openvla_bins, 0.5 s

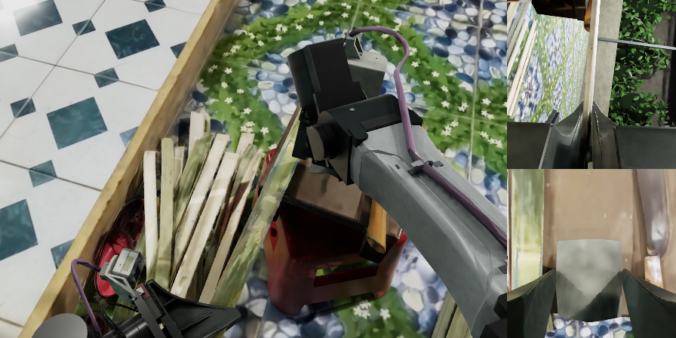R 126 -26 659, 26 -13 96, 94 27 -21, 65. L -33 185 555, 80 -45 39, 4 -61 -79, 6. Camera 602, 0 -52 -85

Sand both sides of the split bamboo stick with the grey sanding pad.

112 94 160 117 126 133 150 128 127 128 128 128 128 0
